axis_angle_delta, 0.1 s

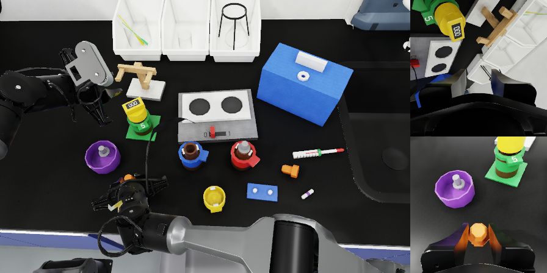R 214 226 62, 63 36 -69, 39 -91 -13, 29. L 377 248 230, 67 -35 -66, 73 49 48, 34. Camera -9 4 697, 48 6 -87, 4 -100 -4

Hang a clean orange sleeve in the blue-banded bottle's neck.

right position: 0.4 -0.2 0.8; rotation: 0.84 0.48 -0.25 22.0; gripper: 0.0
left position: 0.0 0.0 0.0; gripper: 3.5
